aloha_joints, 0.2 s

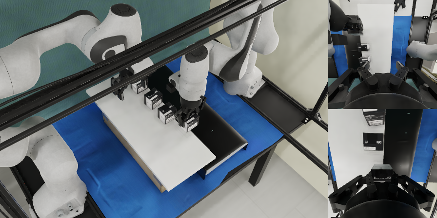R joints 4 -10 13 -136 2 126 60, -140 -9 248, 1 0 -100, 1 -100 0, 48. L joints 1 -43 -1 -143 -1 101 45, -4 136 382, 0 -1 -100, 1 100 -1, 85. Camera -683 543 1258, 49 -39 -78, -62 -78 0
[0.011, -0.744, -0.019, -2.500, -0.012, 1.761, 0.792, 1.00, 0.077, -0.172, 0.229, -2.367, 0.035, 2.200, 1.044, 0.57]

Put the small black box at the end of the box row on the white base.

[0.011, -0.744, -0.019, -2.500, -0.012, 1.761, 0.792, 1.00, 0.071, -0.096, 0.227, -2.307, 0.023, 2.210, 1.043, 0.10]
